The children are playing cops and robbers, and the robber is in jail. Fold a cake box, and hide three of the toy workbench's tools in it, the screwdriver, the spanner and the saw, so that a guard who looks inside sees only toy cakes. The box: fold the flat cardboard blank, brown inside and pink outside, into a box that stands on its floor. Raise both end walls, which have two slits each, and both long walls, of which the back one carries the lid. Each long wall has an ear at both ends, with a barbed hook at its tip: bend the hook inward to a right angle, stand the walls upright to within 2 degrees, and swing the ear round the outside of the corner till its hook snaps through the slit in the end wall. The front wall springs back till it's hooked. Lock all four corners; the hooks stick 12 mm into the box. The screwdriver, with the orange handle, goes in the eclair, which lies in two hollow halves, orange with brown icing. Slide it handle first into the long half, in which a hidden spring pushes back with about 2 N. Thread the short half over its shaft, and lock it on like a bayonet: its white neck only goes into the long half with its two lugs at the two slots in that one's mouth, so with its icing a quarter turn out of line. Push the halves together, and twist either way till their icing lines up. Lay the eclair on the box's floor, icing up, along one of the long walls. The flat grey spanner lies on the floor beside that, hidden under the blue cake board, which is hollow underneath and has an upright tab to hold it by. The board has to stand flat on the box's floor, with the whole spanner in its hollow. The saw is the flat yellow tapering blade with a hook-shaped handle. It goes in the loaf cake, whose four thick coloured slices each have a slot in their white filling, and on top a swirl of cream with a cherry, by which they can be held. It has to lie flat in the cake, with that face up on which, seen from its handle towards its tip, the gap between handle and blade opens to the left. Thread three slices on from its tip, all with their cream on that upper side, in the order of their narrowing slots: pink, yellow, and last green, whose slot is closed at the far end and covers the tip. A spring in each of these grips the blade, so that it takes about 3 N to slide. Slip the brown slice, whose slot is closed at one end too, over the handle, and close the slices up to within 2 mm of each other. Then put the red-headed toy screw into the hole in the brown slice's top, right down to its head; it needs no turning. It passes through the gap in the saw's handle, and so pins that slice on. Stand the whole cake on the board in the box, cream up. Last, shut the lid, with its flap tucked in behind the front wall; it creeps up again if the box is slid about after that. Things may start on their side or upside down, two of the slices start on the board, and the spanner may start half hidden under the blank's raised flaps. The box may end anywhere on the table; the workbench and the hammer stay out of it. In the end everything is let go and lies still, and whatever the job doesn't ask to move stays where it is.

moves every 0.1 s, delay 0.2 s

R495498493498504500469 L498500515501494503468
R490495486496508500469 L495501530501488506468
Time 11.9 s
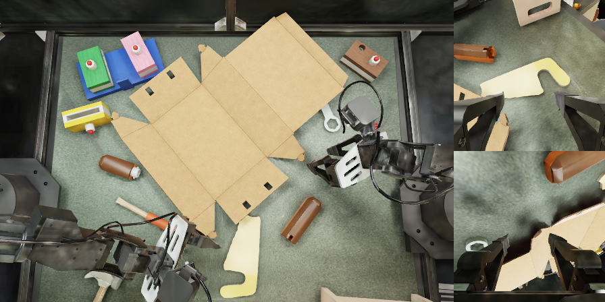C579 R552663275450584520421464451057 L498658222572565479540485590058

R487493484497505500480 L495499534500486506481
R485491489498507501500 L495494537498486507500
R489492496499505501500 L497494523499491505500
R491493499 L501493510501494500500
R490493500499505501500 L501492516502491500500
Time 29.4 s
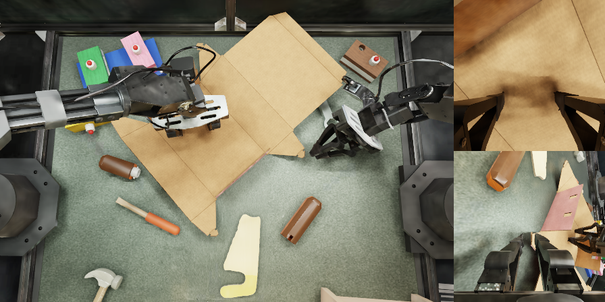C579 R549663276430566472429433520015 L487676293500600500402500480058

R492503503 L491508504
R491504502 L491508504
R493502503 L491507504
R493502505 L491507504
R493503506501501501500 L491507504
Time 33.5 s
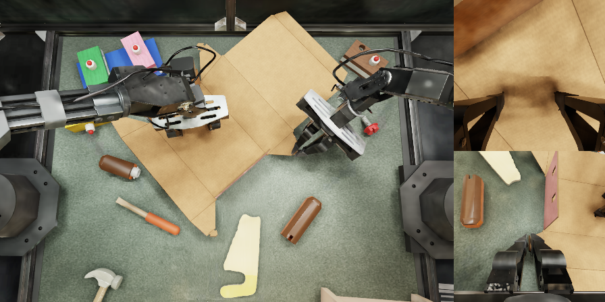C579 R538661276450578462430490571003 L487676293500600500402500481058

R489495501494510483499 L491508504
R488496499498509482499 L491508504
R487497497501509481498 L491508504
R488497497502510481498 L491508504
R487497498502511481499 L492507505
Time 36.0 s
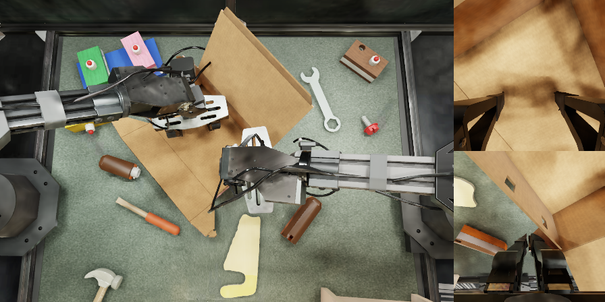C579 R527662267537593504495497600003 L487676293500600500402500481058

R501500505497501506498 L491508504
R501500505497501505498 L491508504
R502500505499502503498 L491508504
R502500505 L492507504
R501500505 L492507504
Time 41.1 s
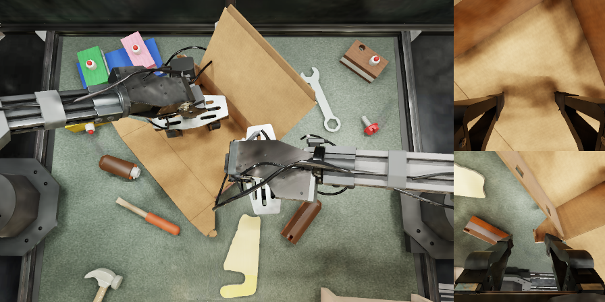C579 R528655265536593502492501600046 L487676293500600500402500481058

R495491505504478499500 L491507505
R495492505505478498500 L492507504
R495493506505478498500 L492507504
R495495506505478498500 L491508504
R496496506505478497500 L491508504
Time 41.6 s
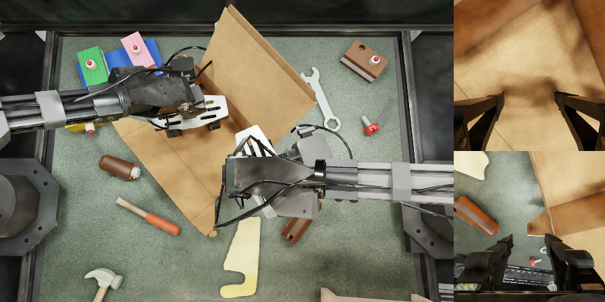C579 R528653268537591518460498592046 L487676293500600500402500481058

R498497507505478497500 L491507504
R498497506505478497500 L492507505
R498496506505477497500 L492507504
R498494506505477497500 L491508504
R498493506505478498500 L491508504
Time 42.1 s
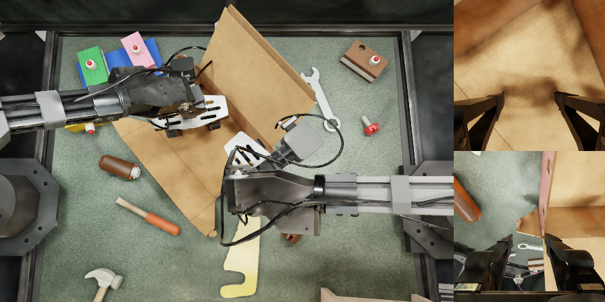C579 R527654272534588534432498573046 L487676293500600500402500481058

R497493507505478498500 L491507504
R497492507505478499500 L491508505
R497492506505477499500 L492507504
R497493508506478498500 L491507504
R496492508506478498500 L491508504
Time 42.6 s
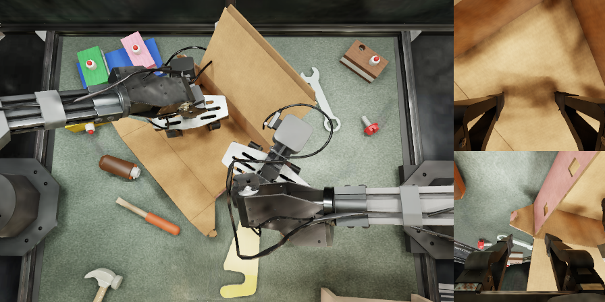C579 R528654275527584547413500549046 L487676293500600500402500481058

R496498505504486500500 L491508504
R496502501502493502500 L492507504
R496508499501497502500 L491508504
R497512499 L491508504
R498514500 L492507504
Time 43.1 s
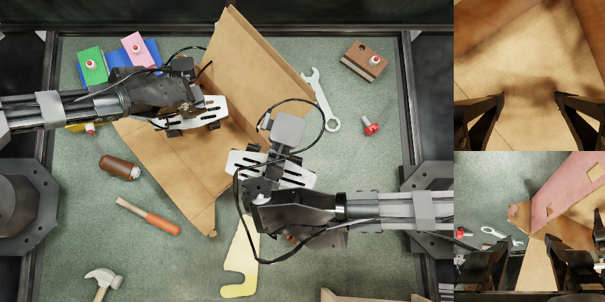C579 R527655278519581555405502530046 L487676293500600500402500481058

R498515500 L492507504
R499513501 L491508504
R499508500 L492507504
R499504500502507500500 L492507504
R499502500502514500500 L492507504
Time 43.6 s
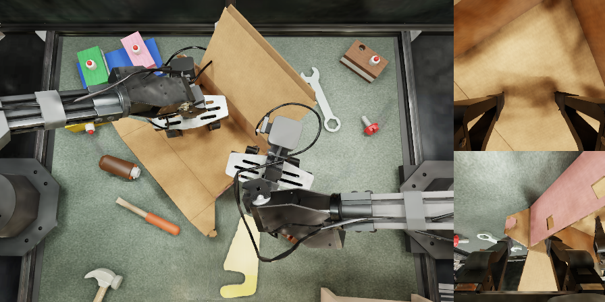C579 R527661278517582555404501529046 L487676293500600500402500481058

R497499501501518501500 L491508504
R495498500501519501500 L492507504
R494498500501519501500 L492507504
R492498500501519501500 L491508504
R492498499501520501500 L492507504
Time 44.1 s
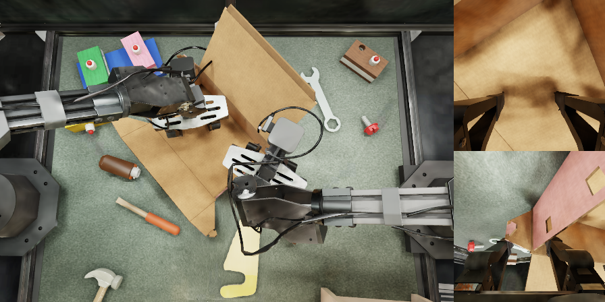C579 R528662278531581550414501552046 L487676293500600500402500481058

R491497499501520502500 L491507504
R492498497501518501500 L491508504
R491498495500516501500 L492507504
R492498495501511501500 L492507504
R493497497501506502500 L492507504
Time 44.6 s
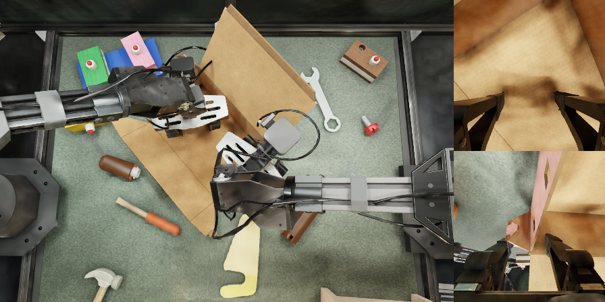C579 R527662278545580539433501574046 L487676293500600500402500481058

R494497498501502502500 L492507504
R495497499 L491507504
R496497500 L492507504
R495497500 L491508504
R496497500 L492507504
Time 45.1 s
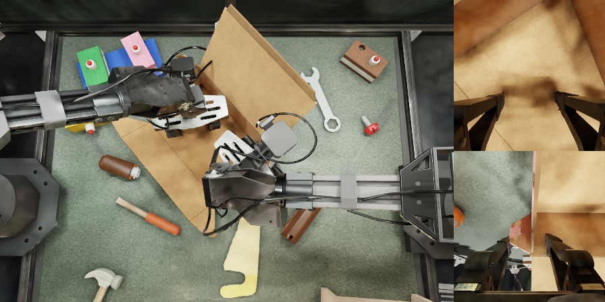C579 R526662277546581537436501577046 L487676293500600500402500481058

R498498500 L491508504
R498499500 L492507504
L492507504
L492507504
L491508504
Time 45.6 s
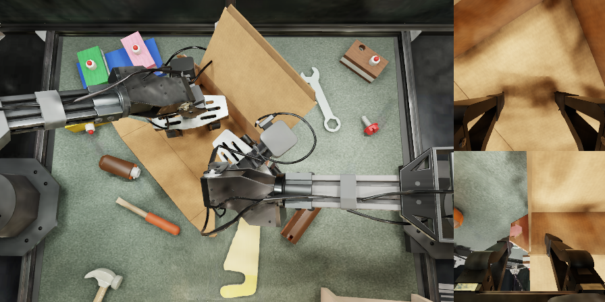C579 R525662277545581537437500577046 L487676293500600500402500481058

L492507504
L491507505
L492507504
L492507504
L491508504
L492507504
R500500498500500500460 L492507504
R499500498500500500460 L492507504
R499500499500500500468 L491507505
R499501501500501500487 L492507504
L491507505
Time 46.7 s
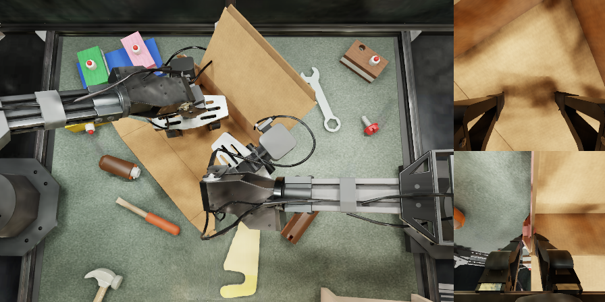C579 R524661276545581538436500577009 L487676293500600500402500481058

L492507505
L491507505
L492507504
L492507504
L492507504
R500503500 L491508505
R500504501 L492507504
R500504501 L492507504
R500504501 L491507505
R500504501 L492507504
R500504501 L492507504
R500504500 L491508504
R501504501 L491508504
R500503500 L491507505
R500504501 L491507505
R500504500 L491507504
R500504500 L491508504
R500503500 L492507504
R500504501 L492507504
R500503500 L491508504
R500503500 L492507504
R500504500 L493485503499499502472
R500504500 L495462503500500501472
R501504501 L499441503500500499484
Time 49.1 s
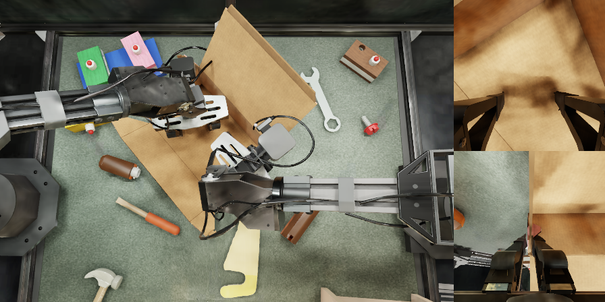C579 R524661276545581538436500577005 L486676293499600500402499481046

R500503500 L507428504502500497500
R500504500 L506437508502505496500
R500504500 L503448510502511495500
R500504500 L502467515503517495500
R500504500 L499481519503519495500
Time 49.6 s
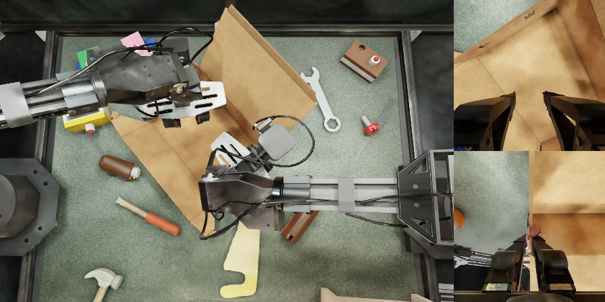C579 R524661276545581538436500577005 L485655293499600500401499487031

R500503501 L498489523503520495500
R500503501 L497491524504520494500
R500503501 L498491523504520494500
R500503500 L497492521503520494500
R500504500 L495494521503520495500
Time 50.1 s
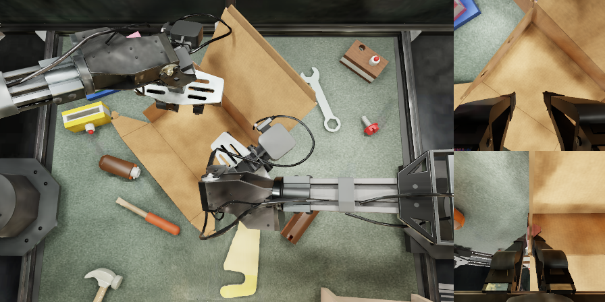C579 R524661276545581538436500577005 L485652299504600503402504521031

R500503500 L495494520503519495500
R500503500 L495494520503520495500
R501504500 L495494520503520495500
R500504501 L495494520503520495500
R500504500 L495494520502519495500
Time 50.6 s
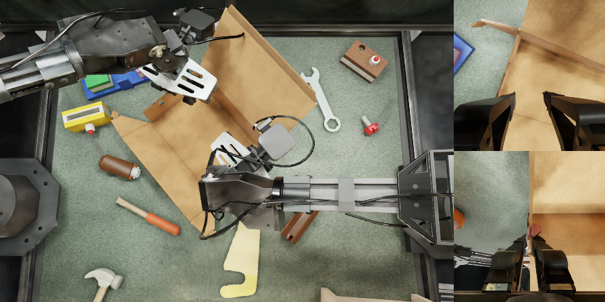C579 R524661276545581538436500577005 L483653306510599503415507552031

R500503501 L495494520503520495500
R500503500 L496494521503520495500
R500504500 L496495521503520495500
R500503500 L496496520502519495500
R500503500 L497496521502519495500
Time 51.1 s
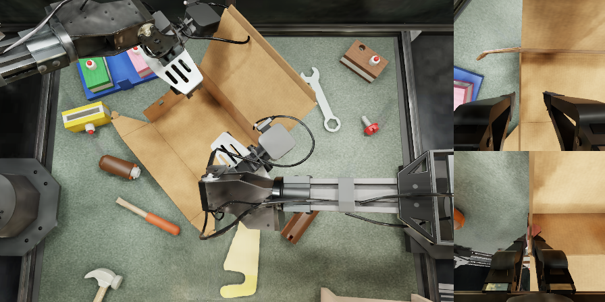C579 R524661276545581538436499577005 L481653313515599502438508578031

R500503500 L498497522503520495500
R500503500 L498497522503520495500
R501504500 L499497522503519495500
R500503500 L499496522502519495500
R500504501 L498496521502520495500
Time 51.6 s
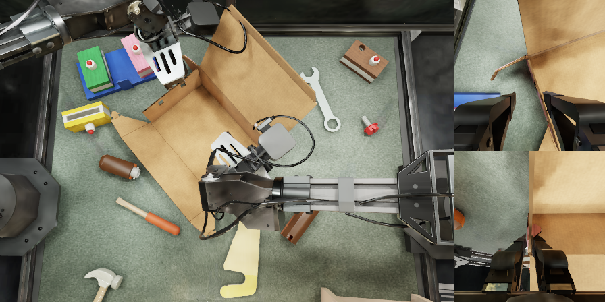C579 R524661276545581538436499577005 L479653319520598499468508595031

R500503500 L497497521502520495500
R500504500 L497497521502519495500
R500503500 L498497521502519495500
R501504501 L498497521502520495500
R500504501 L498503518502516495500
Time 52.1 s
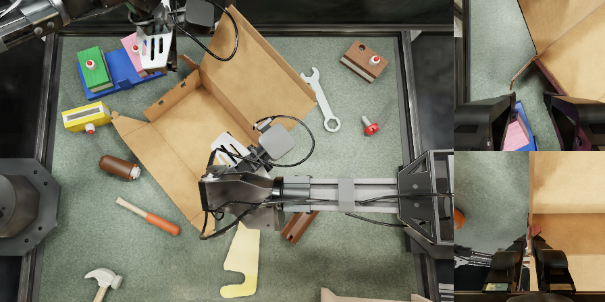C579 R524661276545581538436499577005 L478654325523597494499506600031

R500503500 L498508515502512496500
R500504500 L500506511501506497500
R500503501 L502506507501502498500
R500503500 L504505505
R500503500 L504505504
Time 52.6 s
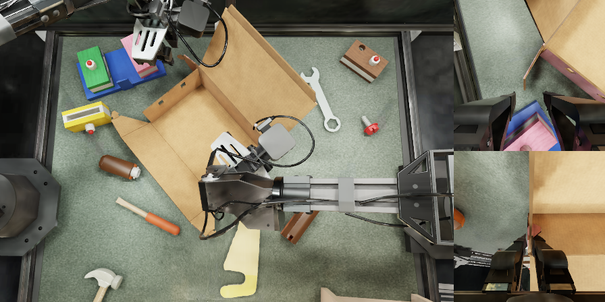C579 R524661276545581538436499577005 L476658330524597491520504598031

R500504501 L502503504
R500504501 L502503502
R500503500 L502504501
R500504500 L503505501
R500503500 L504507499
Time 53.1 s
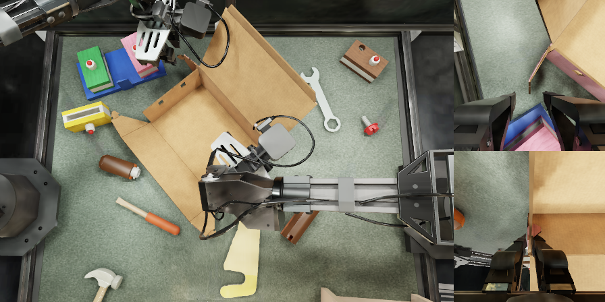C579 R524661276545581538436499577005 L477660331525596492519503598031

R500504500 L502505499
R500504501 L502501499
R500504500
R500504500
R500503500 L502499498
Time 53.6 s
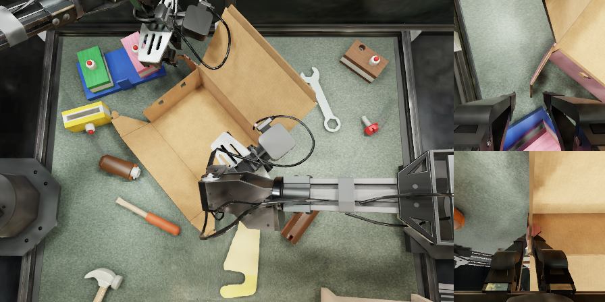C579 R524661276545581538436499577005 L478662331525596492519503598031

R501504501
R500503500
R500503500
R500504500
R500503501
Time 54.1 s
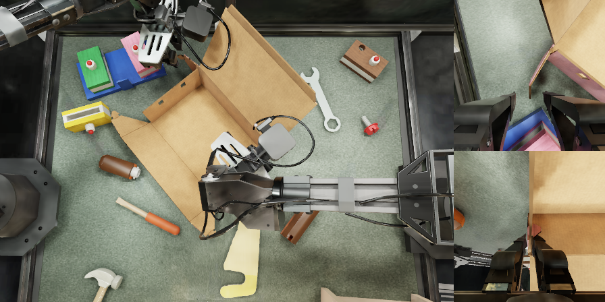C579 R524661276545581538436499577005 L478663331526596491520504598031

R501504501
R501504501
R500503500
R501504500
R500504500
R501504500
R501504501
R500504501 L500499500499500500470
R500503500 L501499500499500500470
R500503500 L501499500500500500484
R500504500 L501498502
R500504500
R500503500
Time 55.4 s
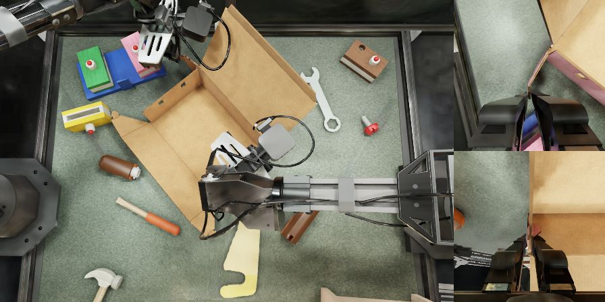C579 R524661276545581538436499577005 L478663330526596491520504598002

R500504500 L501499500500492500499
R500503500 L500499498501484500499
R501504500 L499499496501478501499
R500504500 L497498495502477501499
R500504500 L497499494501478501499
R500504500 L497499494502478501499
R501504501 L498499494502478501499
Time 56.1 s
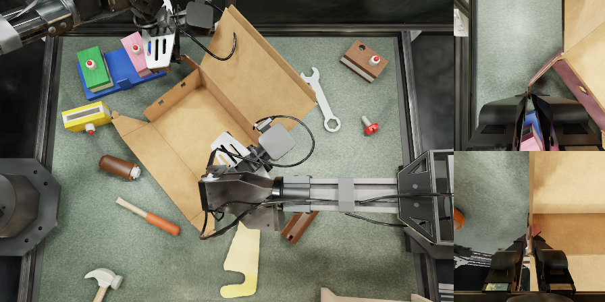C579 R524661276545581538437499577005 L478663330526596500489503599002

R500504500 L498498494502478501499
R500504500 L498498494502478501499
R500503500 L498498495502478501499
R500504500 L498499494502478502499
R500504500 L498499494502479502499
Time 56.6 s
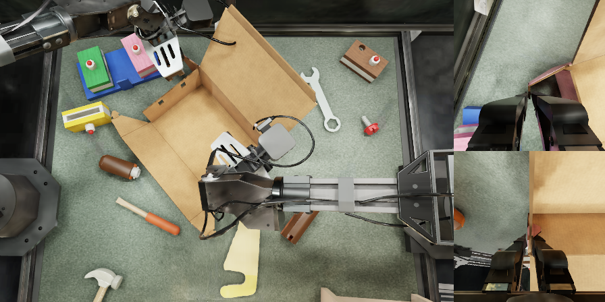C579 R524661276545581538437499577005 L478663328523597510454502589002

R500504500 L498499494502479501499
R500504500 L498499494502479501499
R500504500 L499498495502479501499
R501504501 L500498496502479502499
R500504500 L499499495502478502499
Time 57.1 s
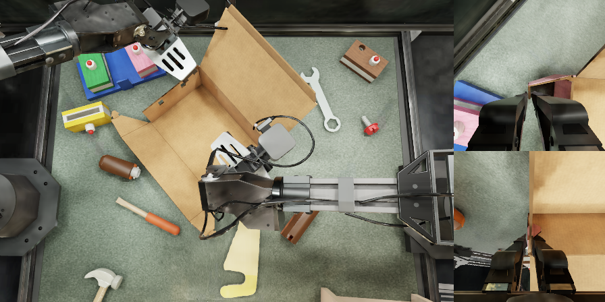C579 R524661276545581538437499577005 L479662327518597518428500569002

R500503500 L500499496502478502499
R500504500 L501499498503479502499
R500504500 L501499499502479502499
R500504500 L502501499502479502499
R501504500 L502500500502478502499
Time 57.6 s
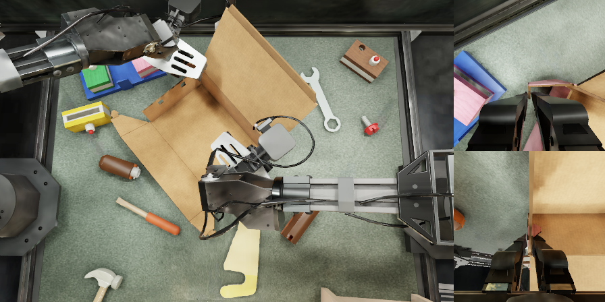C579 R524661276545581538437499577005 L479662324508597524408498539002

R500504500 L501502500502487502499
R501504500 L501501501502495501499
R501504500 L500501502
R501504501 L500502502
R500504500 L500501502
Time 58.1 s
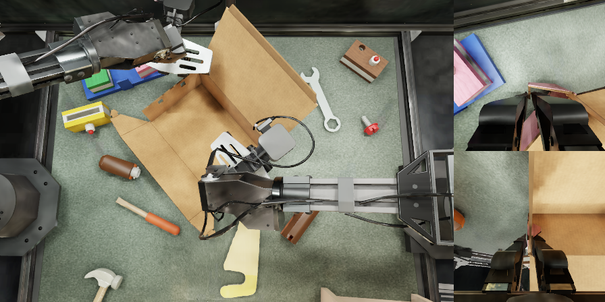C579 R524661276545581538437499578005 L479662324502597526402497518002

R501504500 L501501502
R501503500 L500502502
R501503500 L500501502
R501504500
R501503500
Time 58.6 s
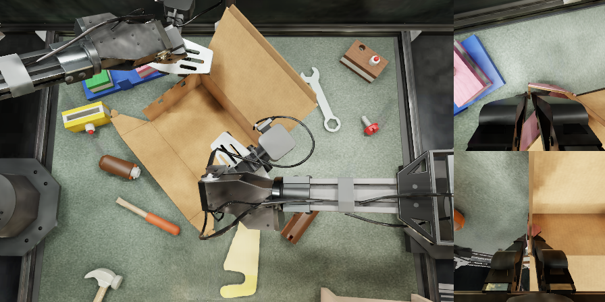C579 R524661276545581538437499578005 L479662324501596527402496518002

R501504500
R500504500
R501503500
R501503500
R501504500
R501503500
R501503500 L500500500500500500540
R501503500 L500500499500500500540
R501504500 L500500500500500500533
R501503500 L501500498499500500514
R501503500 L502500497
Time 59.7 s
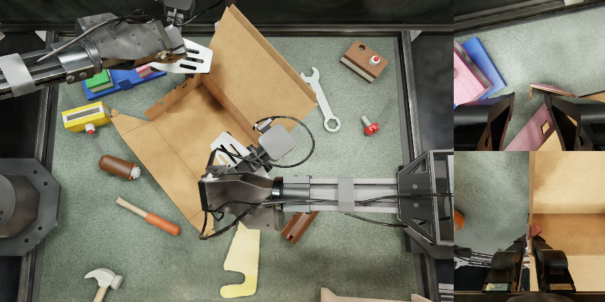C579 R524661276545581538437499578005 L479662325501596528402496518037

R501503500 L502500498
R501503500 L502500498
R501504500 L502500498
R501504500 L499491500
R501504500 L495480501
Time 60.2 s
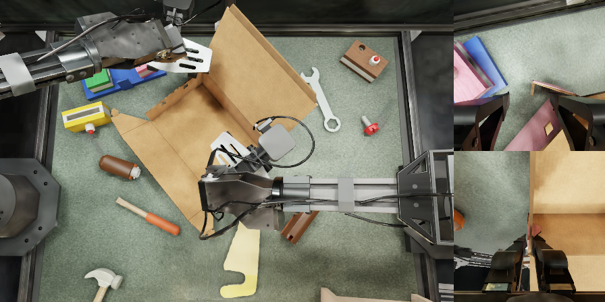C579 R524661276545581538437499578005 L479662325500596527402496517045

R501503500 L494469502
R501504500 L496460503
R501504500 L499466504503508497500
R501504500 L502475504504516496500
R501503500 L504482503503521495500
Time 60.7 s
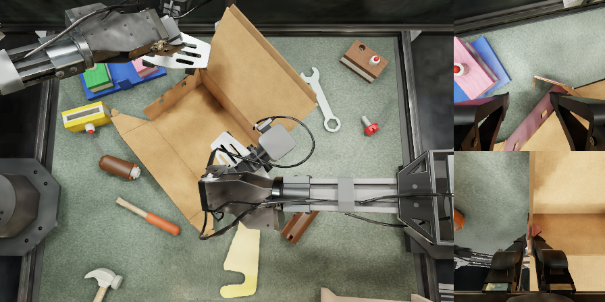C579 R524661276545581538437499578005 L478655324500597526402495520046

R501504499 L502488502503521496500
R501504500 L501490504503521496500
R501504500 L500491503503520496500
R501503500 L499492505503520496500
R501503500 L498492505503520496500
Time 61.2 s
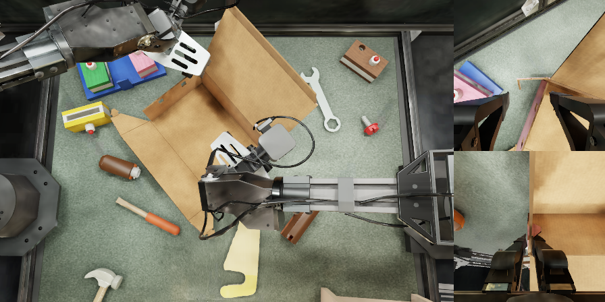C579 R524661276545581538437499578005 L483650322517595526416500555046

R501503500 L499494504503520496500
R501504500 L499495504502520496500
R501503500 L500496504502520496500
R501504500 L500497504502519495500
R501503500 L500499504502519495500
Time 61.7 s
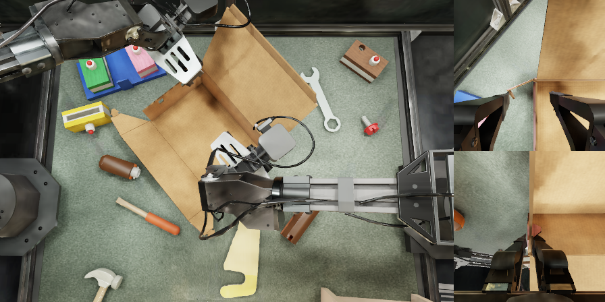C579 R524661276545581538437499578005 L486649322530593520441501581046

R501504500 L500501504502519496500
R501504500 L500502504502519496500
R501503500 L500506504502519496500
R501503500 L500509504501519496500
R501503500 L500512503501519497500
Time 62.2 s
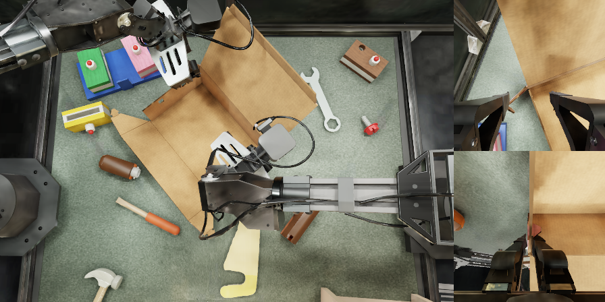C579 R524661276545581538437499578005 L489649321541590512473500596046

R501504500 L497513503500511498500
R501504500 L495515504499503499500
R501504500 L494517504
R501503500 L493521504
R501503500 L492516504
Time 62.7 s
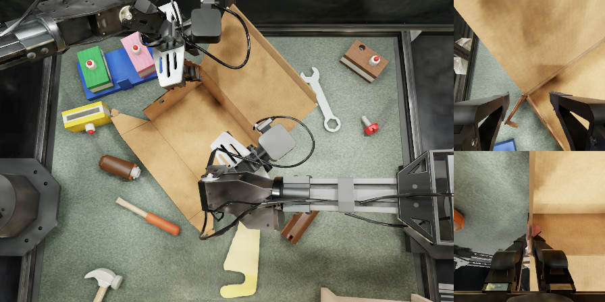C579 R524661276545581538437499578005 L491654321546589505491499600046

R501503500 L492515504
R501504500 L492516504
R501503500 L492516504
R501504500 L492512504
R501503500 L491507504499491501500
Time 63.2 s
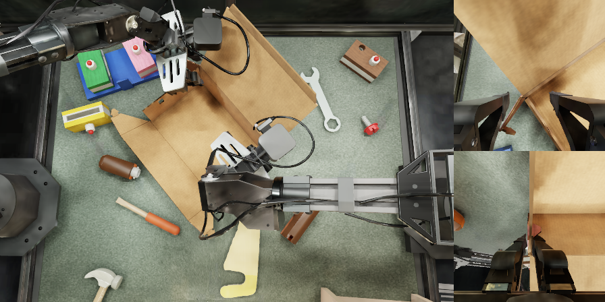C579 R524661276545581538437499578005 L491659321546589505491499600046

R501504500 L490505503499485501500
R501504500 L490502503499481501500
R501503499 L493498500500481501500
R501503500 L493496499501482500500
R501503500 L493496498501482500500
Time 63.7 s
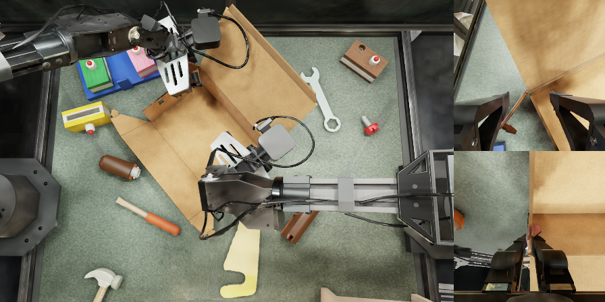C579 R524661276545581538437499578005 L490663322543589512473501596046

R501503500 L492496497501482500500
R501503500 L492496497502482500500
R502504500 L493496497502482501500
R501503500 L493496497502482501500
R501503500 L494496499502489501500
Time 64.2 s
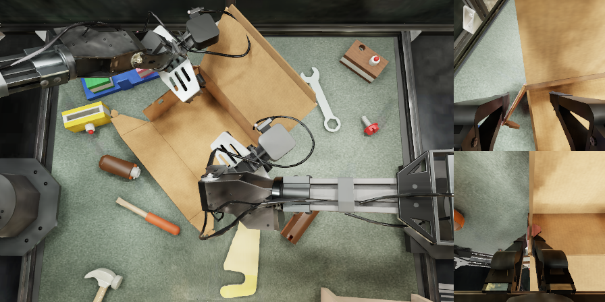C579 R524661276545581538437499578005 L489663320538589524445501584046

R501504500 L494496501502497500500
R501504500 L495496502
R501504499 L495495502
R501503500 L495495502
R501504500 L495495502
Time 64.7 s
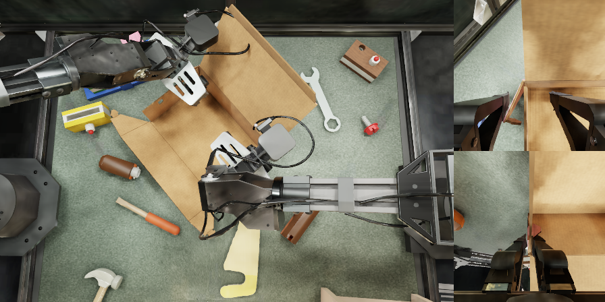C579 R524661276545581538437499578005 L489663320534589529436500577046

R501504500 L495497503
R501504500 L497498503
R501503500 L497500502
R501504500 L498500502
R501503500 L499500501
